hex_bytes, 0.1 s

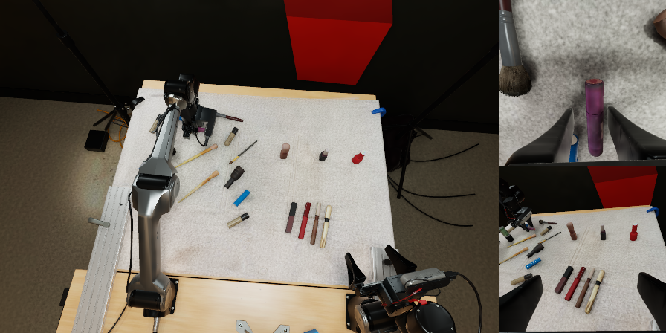R 284 673 33, -22 42 88, 97 16 17, 100. L -186 890 481, 1 100 6, -18 6 -98, 35. Camera 904, 1 94 35, 100 -1 0

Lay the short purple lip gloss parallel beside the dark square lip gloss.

8008008008008008000008037FD7FA800800800A31
